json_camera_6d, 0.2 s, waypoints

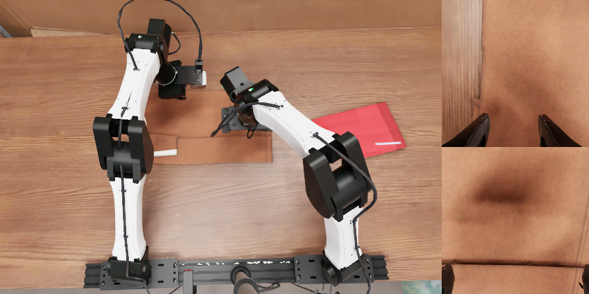R 73 -66 919, 1 14 99, 100 -4 0, 89. L -114 -164 937, 29 25 93, 4 96 -27, 37. Camera 906, 0 -33 -94
{"right": {"position": [0.073, -0.066, 0.919], "rotation": [-0.039, -0.989, 0.141, 0.999, -0.040, -0.002], "gripper": 0.089}, "left": {"position": [-0.114, -0.164, 0.937], "rotation": [0.957, -0.118, -0.264, 0.044, 0.961, -0.273], "gripper": 0.037}}

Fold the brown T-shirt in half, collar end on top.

{"right": {"position": [0.084, -0.014, 0.893], "rotation": [-0.010, -0.992, -0.128, 1.000, -0.007, -0.028], "gripper": 0.090}, "left": {"position": [-0.111, -0.198, 0.961], "rotation": [0.968, -0.072, -0.242, 0.040, 0.990, -0.135], "gripper": 0.041}}
